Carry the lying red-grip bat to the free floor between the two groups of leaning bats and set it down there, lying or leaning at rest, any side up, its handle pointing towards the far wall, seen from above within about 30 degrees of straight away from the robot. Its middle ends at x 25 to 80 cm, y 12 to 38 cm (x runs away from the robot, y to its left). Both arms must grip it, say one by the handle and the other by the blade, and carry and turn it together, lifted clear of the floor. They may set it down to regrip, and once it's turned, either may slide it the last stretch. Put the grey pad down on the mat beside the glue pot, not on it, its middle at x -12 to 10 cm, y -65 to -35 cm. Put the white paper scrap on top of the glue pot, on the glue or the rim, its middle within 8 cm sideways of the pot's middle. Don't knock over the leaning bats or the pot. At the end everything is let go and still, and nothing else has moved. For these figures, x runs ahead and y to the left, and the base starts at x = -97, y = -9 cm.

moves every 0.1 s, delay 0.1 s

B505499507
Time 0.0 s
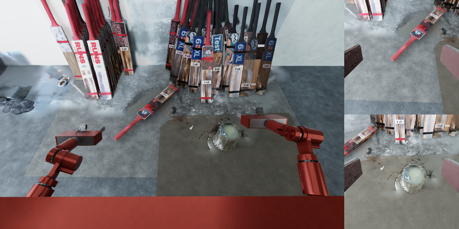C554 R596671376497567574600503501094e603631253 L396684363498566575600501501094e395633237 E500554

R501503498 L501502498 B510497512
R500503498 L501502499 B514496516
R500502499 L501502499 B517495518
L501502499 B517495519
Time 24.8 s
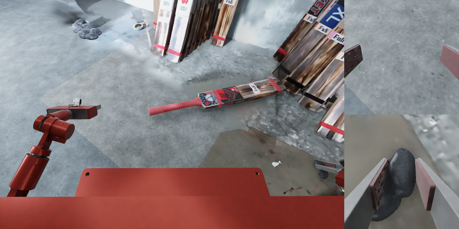C554 R672692317473579555589499545030e649612228 L397657378498566575600501501094e391629257 E500554

hold
hold
hold
hold
R500500500500500500526
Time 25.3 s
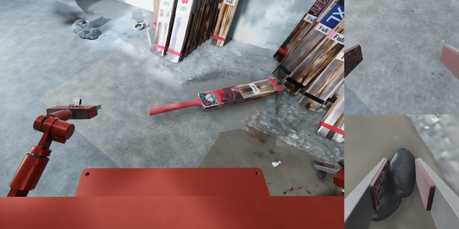C554 R672693317473579555589499545030e648612229 L397657378498566575600501501094e391629257 E500554

R500500500500500500526
R500501500500500500517
hold
hold
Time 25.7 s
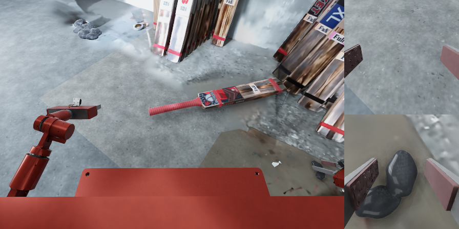C554 R672693317473579555589499545055e648612228 L397657378498566575600501501094e391629257 E500554

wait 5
R498489500
R497478500
R489479499495507502500
R481481500490514505500
R477489501487519506500
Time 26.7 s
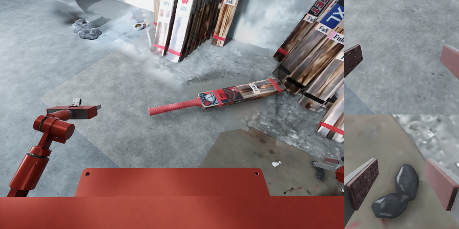C554 R668684318475581554593504537055e649611224 L397657378498566575600501501094e391629257 E500554

R475496500485523506500
R470500500484524506494
R466503501483525507494
R464503502484526507500
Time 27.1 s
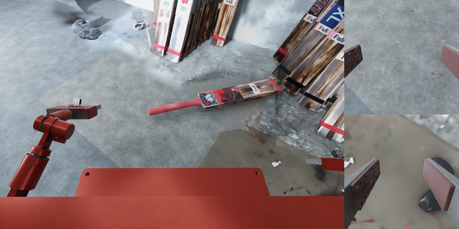C554 R657683317483590540598519498050e647612223 L397657378498566575600501501094e391629257 E500554

R462503503484526506500
R466503503486527503500
R472502503488528500500
R472502502488528499500
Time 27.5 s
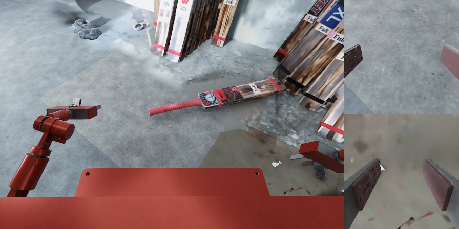C554 R640684318491597523583520447049e639619236 L397657378498566575600501501094e391629257 E500554

R472503503487529499500
R470503503488528499500
R470503503489526499500
R478502502492519500500
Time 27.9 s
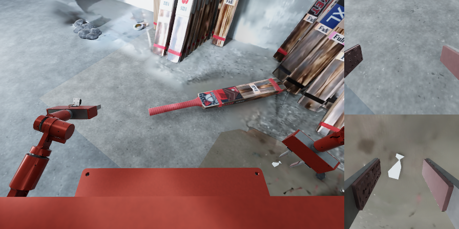C554 R629685319499600508556507417049e630624247 L397657378498566575600501501094e391629257 E500554

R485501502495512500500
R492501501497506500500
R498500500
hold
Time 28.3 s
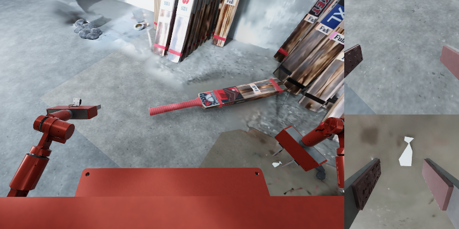C554 R623686319499600501542502409049e623626254 L397657378498566575600501501094e391629257 E500554

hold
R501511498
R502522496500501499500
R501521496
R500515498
